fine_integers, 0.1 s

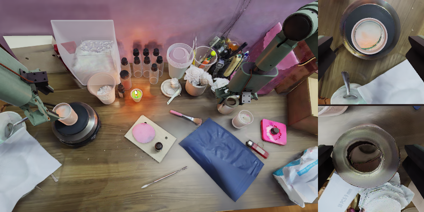R 540 -303 59, -1 0 -100, 7 100 0, 66. L 476 246 197, 5 -13 -99, -94 -35 0, 69. Camera 268 0 626, 42 -7 -91, -5 -100 5
53985,-30298,5906,-1113,-31299,-17,6642,47623,24614,19663,25118,-17488,1693,6917

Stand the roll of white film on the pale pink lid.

54004,-30330,5901,-1106,-31298,-9,5589,47628,24606,19654,25115,-17494,1695,7022
